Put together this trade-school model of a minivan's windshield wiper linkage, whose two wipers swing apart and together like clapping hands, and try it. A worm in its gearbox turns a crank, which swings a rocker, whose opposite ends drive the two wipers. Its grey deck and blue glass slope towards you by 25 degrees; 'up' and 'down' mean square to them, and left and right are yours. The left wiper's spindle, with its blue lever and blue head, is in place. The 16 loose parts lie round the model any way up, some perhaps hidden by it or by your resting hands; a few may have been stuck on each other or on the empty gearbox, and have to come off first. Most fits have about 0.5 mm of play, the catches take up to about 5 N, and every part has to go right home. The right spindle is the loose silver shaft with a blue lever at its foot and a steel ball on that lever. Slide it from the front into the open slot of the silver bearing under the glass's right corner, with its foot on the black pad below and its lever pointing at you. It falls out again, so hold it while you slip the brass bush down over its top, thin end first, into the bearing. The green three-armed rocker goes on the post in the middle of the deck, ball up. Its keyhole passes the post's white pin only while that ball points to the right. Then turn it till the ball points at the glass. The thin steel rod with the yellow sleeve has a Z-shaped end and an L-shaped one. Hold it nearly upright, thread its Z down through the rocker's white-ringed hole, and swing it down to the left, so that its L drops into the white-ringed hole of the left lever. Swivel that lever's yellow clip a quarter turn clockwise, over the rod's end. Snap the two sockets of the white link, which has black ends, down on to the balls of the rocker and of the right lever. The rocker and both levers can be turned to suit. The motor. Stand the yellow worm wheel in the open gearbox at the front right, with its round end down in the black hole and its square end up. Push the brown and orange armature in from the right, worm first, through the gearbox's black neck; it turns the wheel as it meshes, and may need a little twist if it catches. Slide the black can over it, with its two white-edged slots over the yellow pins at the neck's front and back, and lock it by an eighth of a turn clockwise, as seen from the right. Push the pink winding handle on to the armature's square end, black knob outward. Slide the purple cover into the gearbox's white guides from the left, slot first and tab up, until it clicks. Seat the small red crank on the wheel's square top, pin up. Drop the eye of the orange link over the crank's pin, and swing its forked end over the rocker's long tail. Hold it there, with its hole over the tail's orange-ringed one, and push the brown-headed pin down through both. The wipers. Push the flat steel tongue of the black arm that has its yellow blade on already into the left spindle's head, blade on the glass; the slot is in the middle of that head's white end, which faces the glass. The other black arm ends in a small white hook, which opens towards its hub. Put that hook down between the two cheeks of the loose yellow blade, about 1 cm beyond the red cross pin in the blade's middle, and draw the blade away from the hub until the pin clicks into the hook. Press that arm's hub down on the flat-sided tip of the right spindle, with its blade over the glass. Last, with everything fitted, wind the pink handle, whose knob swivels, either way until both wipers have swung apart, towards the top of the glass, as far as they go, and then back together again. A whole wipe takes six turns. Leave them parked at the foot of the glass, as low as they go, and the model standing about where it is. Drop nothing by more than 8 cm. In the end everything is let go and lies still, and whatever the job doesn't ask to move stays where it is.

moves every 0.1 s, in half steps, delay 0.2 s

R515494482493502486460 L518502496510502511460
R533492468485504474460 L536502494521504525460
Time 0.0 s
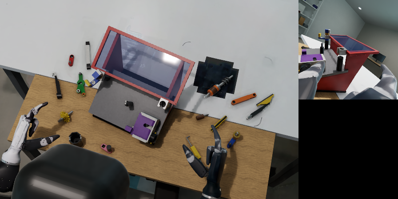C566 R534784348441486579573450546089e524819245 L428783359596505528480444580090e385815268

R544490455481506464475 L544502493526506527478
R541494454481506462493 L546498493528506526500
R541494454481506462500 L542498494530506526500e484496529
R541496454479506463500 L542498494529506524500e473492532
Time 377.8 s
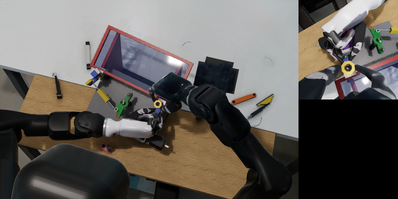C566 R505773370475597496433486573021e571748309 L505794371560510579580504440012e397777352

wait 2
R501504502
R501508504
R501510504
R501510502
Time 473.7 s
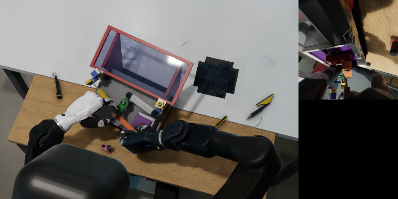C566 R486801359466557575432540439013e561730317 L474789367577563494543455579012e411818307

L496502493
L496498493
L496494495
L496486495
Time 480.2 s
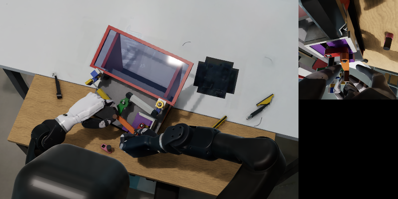C566 R486797355464557574432539438024e563728316 L474793368576565492544458580012e410818305

R505500502 L498506501
R505500502 L498506501
R503500503 L500506500
L500506500
L498506501
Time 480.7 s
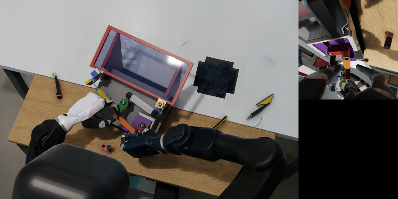C566 R487796355465557574432539438024e564727315 L474793368576565492544458580012e410818305

L498506501
L498506501
L500506500
L500504500
L498506501
L498504501499498503526
L500504500501498502526
L500502500500500500515
L504486494505502496500
L499482496
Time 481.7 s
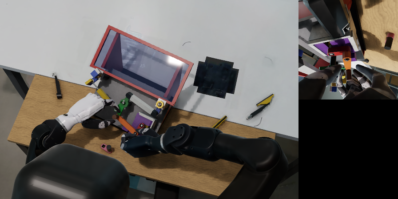C566 R487796355465557575432539438024e564727315 L474796369575566492543461581027e410818305

L493476498
L483470499
L475466502
L482472502
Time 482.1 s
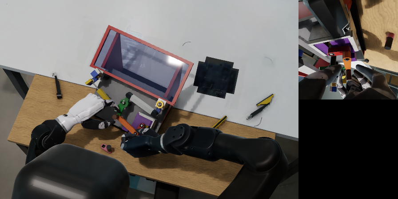C566 R487796355465557575432539438024e564727315 L473795368575566491544461581027e409818305

L494480500
L501484497
L501484497
L501484497
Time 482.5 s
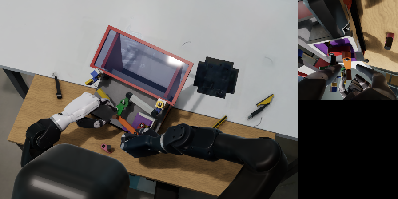C566 R487796355465557575432539438024e564727315 L470794369575566491543462581027e408818306

L501484497
L499490498
L500494500
hold
hold
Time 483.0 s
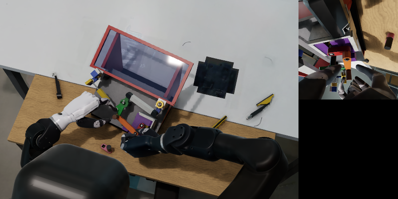C566 R487796355465557575432539438024e564727315 L470792368575565492544460581027e407818307

R518490492499506503500 L472486499503498501509
R537480483497510503500 L444474498504494501509
R534484488499508503500 L454482501503494501506
R539492502498514505500 L453488499505490502500
R544500506494520508500 L442490492506488504500
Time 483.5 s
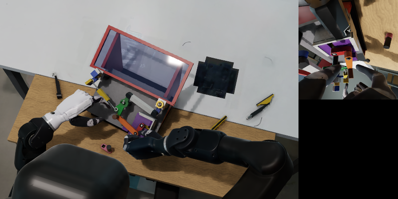C566 R490794353467558575429538440024e567726312 L465788369576565495542457580033e404817307

R549502502494524508500 L430488492508486506500
R554506505494526508500 L425488492506486506500
R558508508493524511500 L425488492506486504500
R558510510493524511500 L426488494508486504500
